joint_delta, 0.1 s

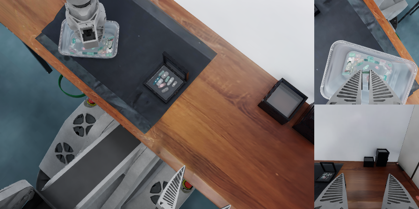R joints -157 -13 14 -167 20 -26 -11, 364 -267 193, 93 -2 -37, -1 -100 2, 118. L joints -24 39 142 -90 -19 1 -53, 505 247 18, -3 2 -100, -80 59 4, 19. Camera 267 -212 1097, 19 17 -97, 65 -76 0

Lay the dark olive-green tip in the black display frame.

R500500500500500500500501 L497501500499499499496501
